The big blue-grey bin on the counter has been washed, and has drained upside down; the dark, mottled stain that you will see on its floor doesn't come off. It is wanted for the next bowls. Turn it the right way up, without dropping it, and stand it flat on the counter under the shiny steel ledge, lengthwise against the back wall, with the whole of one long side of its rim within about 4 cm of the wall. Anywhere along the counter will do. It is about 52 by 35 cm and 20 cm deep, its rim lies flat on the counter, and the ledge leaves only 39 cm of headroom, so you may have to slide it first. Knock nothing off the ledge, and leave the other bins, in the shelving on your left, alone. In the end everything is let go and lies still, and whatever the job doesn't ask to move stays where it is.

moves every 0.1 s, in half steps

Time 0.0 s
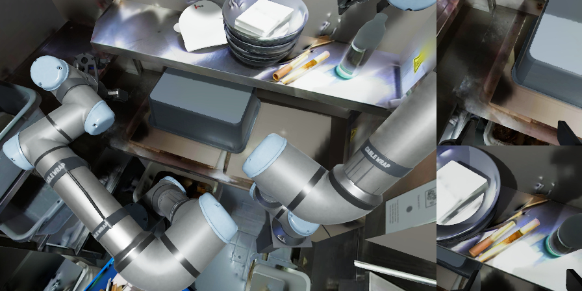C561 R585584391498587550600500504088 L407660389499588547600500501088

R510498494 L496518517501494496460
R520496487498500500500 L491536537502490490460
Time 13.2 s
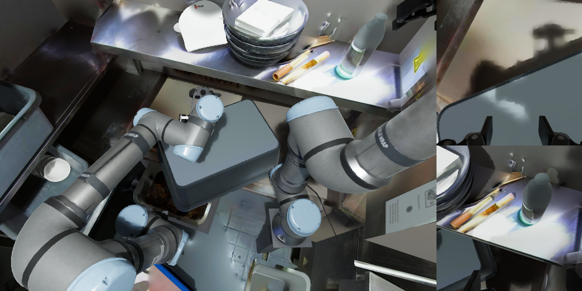C561 R606579369498589546600502500088 L478694385476585547596526503061

L637470366545570532534
L634480363544574530519
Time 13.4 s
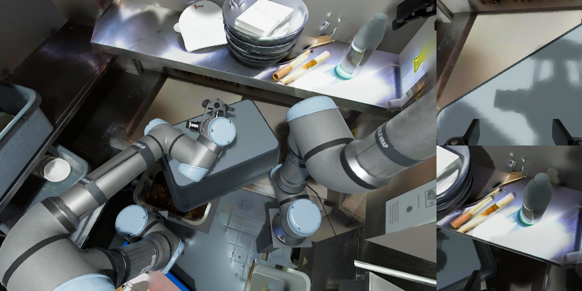C561 R606579369498589546600502500088 L487692378477578558594533492079

L627490359542574529508
L623498356542574529507
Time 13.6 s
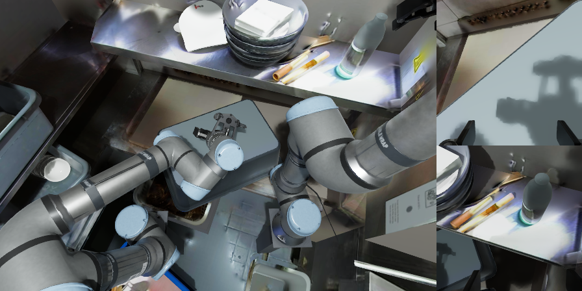C561 R606579369498589546600502500088 L495691369483572568590540481087

L616512354541574533500
L608526352541572535500
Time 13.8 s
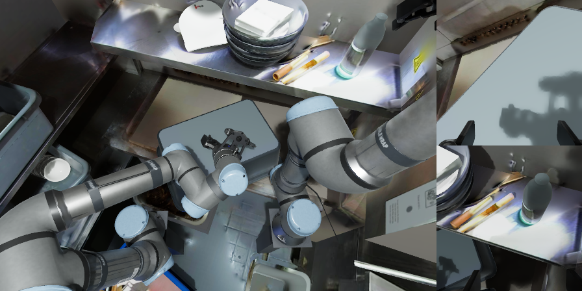C561 R606579369498589546600502500088 L500691363488566574585546473087

L595546355541568541500
L583564360542566546500
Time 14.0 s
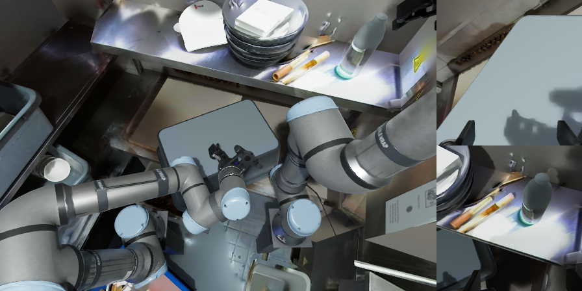C561 R606579369498589546600502500088 L507693354494559580576555465087

L564586370542558554500
L549604380543554558500
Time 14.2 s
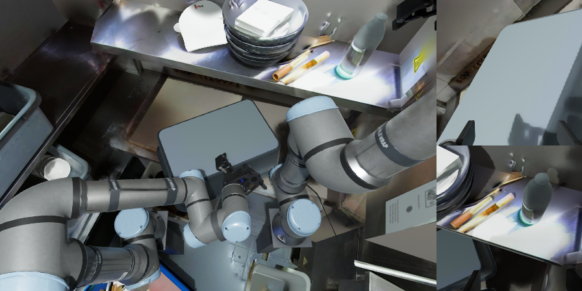C561 R606579369498589546600502500088 L513699344501550587562568460087

L529622394543546565500
L512634404544540569500
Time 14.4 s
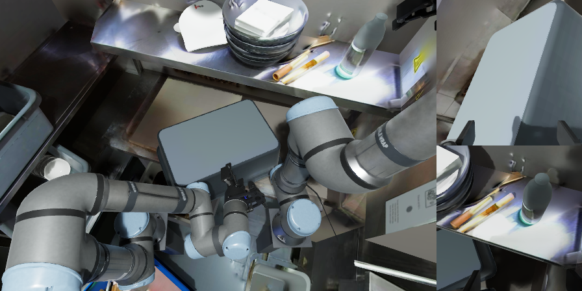C561 R606579369498589546600502500088 L515704339504544590552576461087

L494646418546534572500
L479652427548528572500
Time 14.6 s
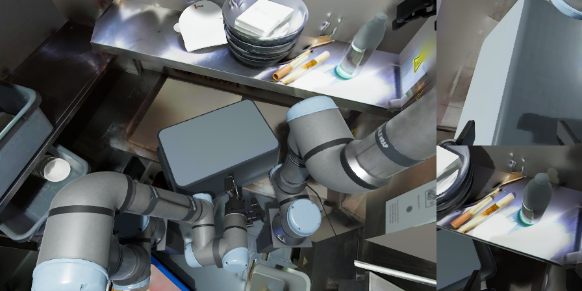C561 R606579369498589546600502500088 L516714333505534594534588466087

L464656439550524573500
L451656448552520571500
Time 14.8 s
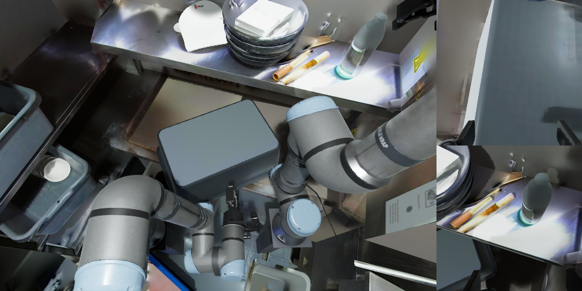C561 R606579369498589546600502500088 L514724329506525597518595474087

L439652458554518572500
L428648465554514572500
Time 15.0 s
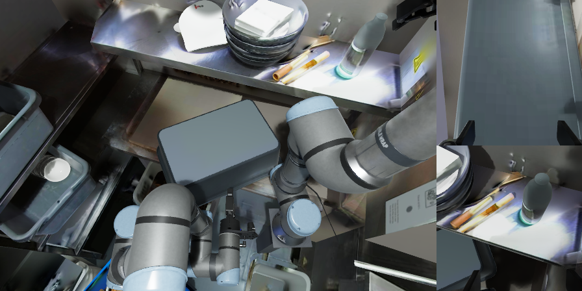C561 R606579369498589546600502500088 L511733326507516599503599484087

L424632472553512567500
L422620480550510562500
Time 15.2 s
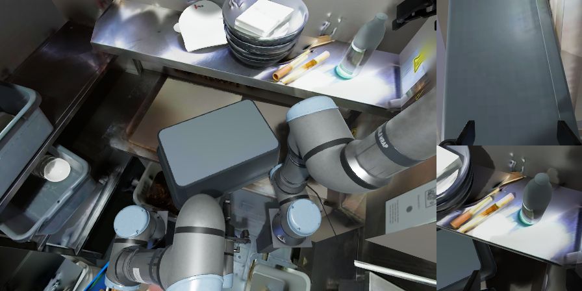C561 R606579369498589546600502500088 L507742324508506600488599495087

L430596484542510552500
L439578489535508542500
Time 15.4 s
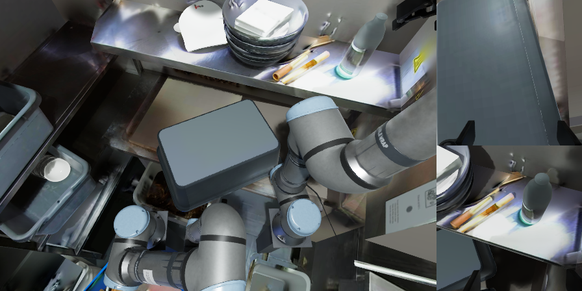C561 R606579369498589546600502500087 L503748323510497599477597505087

L456552493524506529500
L470532496516504519500
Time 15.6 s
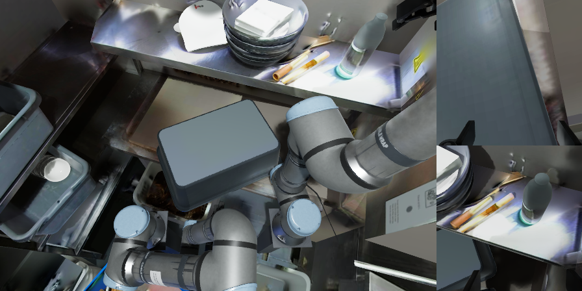C561 R606579369498589546600502500087 L500752323511492599470595511087

L482516497508502510500
L490508499505500505500
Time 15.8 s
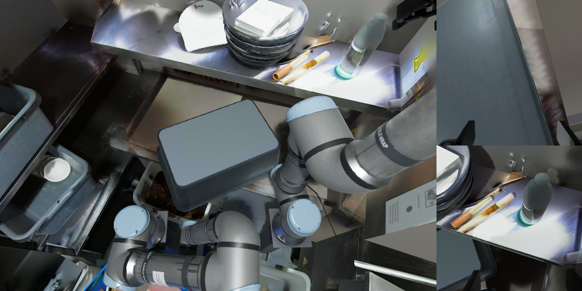C561 R606579369498589546600502500087 L499753322512490599468594513087

L494502500
hold
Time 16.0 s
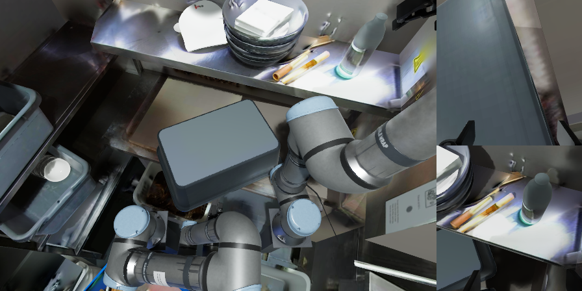C561 R606579369498589546600502500087 L498753322512490599467593514087

hold
hold
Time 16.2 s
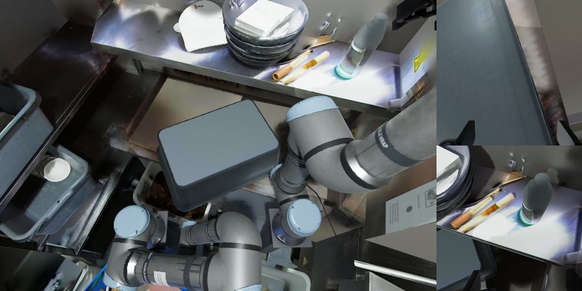C561 R606579369498589546600502500087 L498753322512490599467593514087

hold
hold
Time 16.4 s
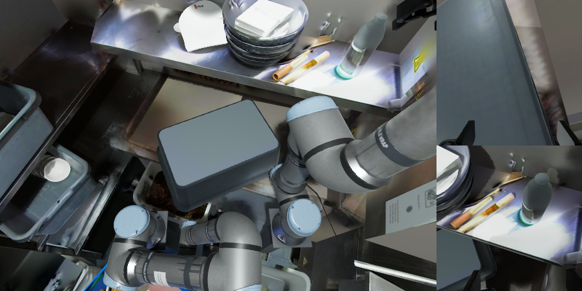C561 R606579369498589546600502500087 L498753322512489599467593514087

hold
hold
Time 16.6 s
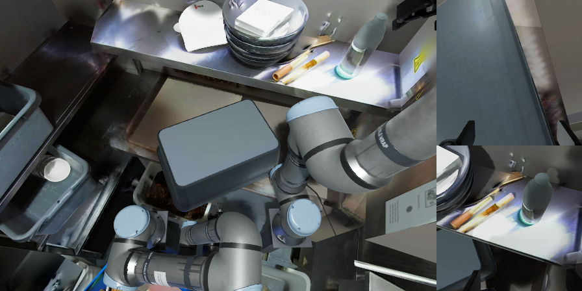C561 R606579369498589546600502500087 L498753322512489599467593514087

L496504524500492500500
L490506547500482500500
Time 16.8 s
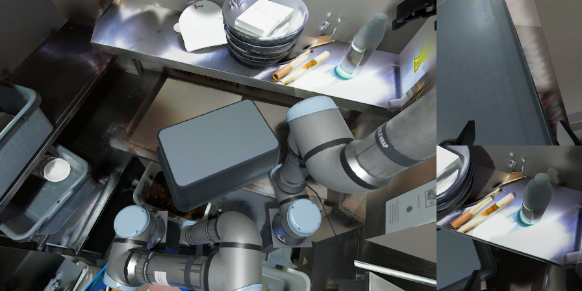C561 R606579369498589546600502500087 L498754323511489599467593514087

L487506575500470500500
L484504595500462500500
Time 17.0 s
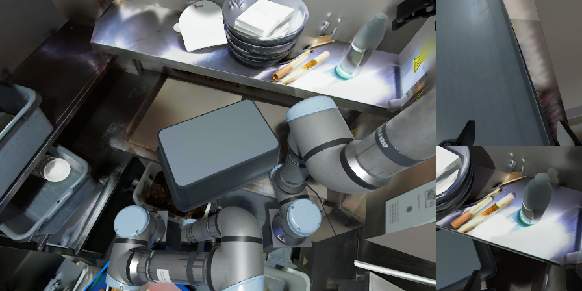C561 R606579369498589546600502500087 L497754327506489599466593512087

L486498589500464500500
L487492575500470500500
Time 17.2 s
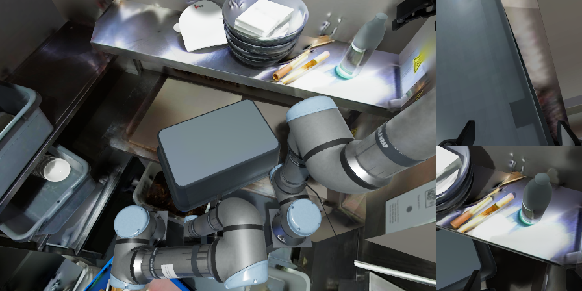C561 R606579369498589546600502500087 L496754333498489599465593509087

L491472551500480500500
L494452532500488498500
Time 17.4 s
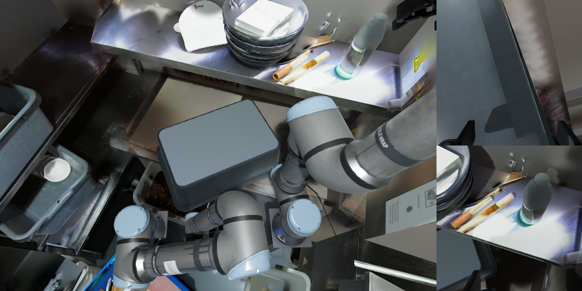C561 R606579369498589546600502500087 L496753337493489599465593508087

L495430519500492498500
L495412513499494498500
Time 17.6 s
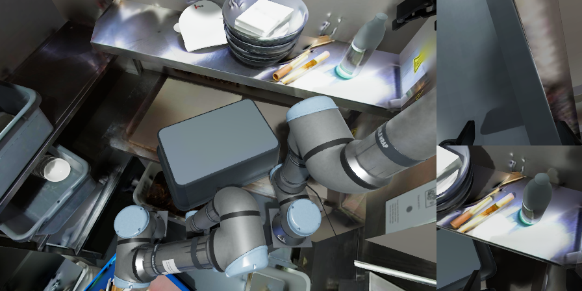C561 R606579369498589546600502500087 L495751338491489599465593507087

L491388512502494490500
L486370513506494483500
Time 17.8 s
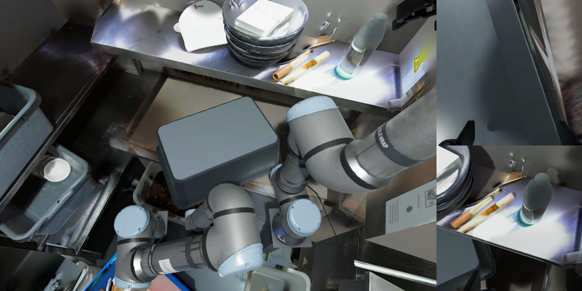C561 R606579369498589546600502500087 L495743339490489599466594507087

L480364515512494476483
L474362514520494472483
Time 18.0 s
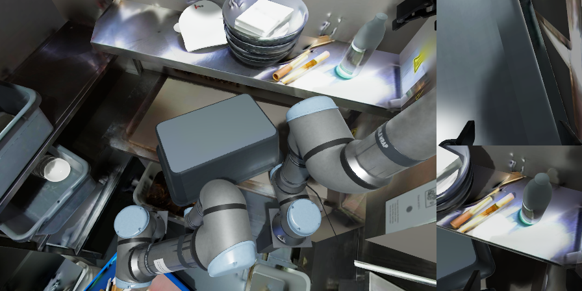C561 R606579369498589546600502500087 L494735340488488598470595508087

L468366521522492471468
L464368528526490470468
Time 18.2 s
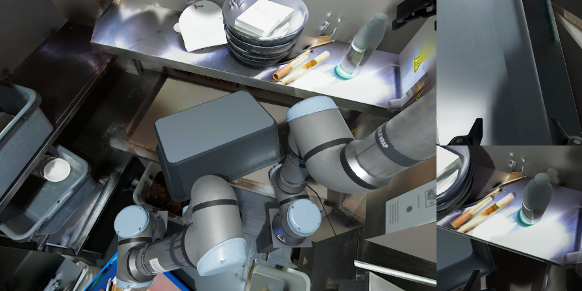C561 R606579369498589546600502500087 L492727341485484598476596512072

L458368543528484470474
L455366557530478471477
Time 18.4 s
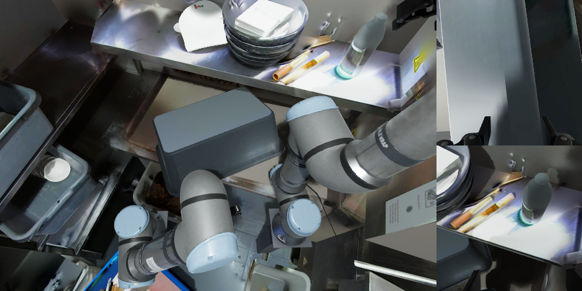C561 R606579369498589546600502500087 L490720343481480596481597517056

L451368572529472474482
L448372584526466478484
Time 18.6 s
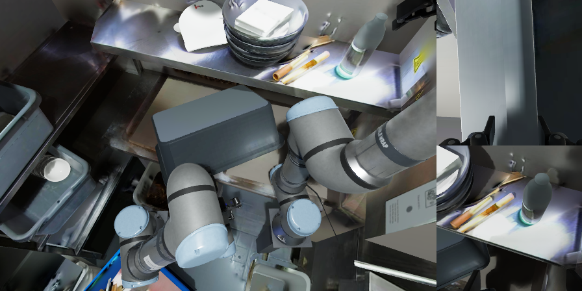C561 R606579369498589546600502500087 L487712347475475594486597522048

L444384591520464485460
L443396595513462489460
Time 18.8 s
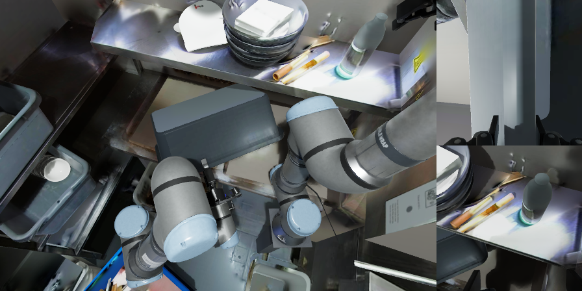C561 R606579369498589546600502500087 L484705352467472590488596525040

L451410587508466494460
L459420578503470497461
